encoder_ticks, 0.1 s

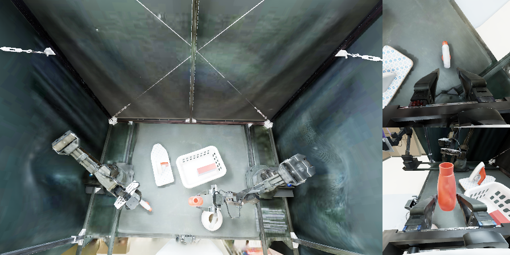R joints 29 -4 50 46 -38 -31, -132 -45 168, -4 96 -28, 100 5 1, 48. L joints -39 -42 64 2 41 -6, -127 300 90, -27 -36 -89, -81 58 0, 46. Camera -174 11 1146, 44 -1 -90, 2 -100 2
2375,2003,2615,2569,1617,1690,48,1605,1571,2780,2076,2511,1983,46

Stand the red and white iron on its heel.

2447,1910,2746,2677,1509,1669,5,1600,1573,2788,2080,2505,1980,47
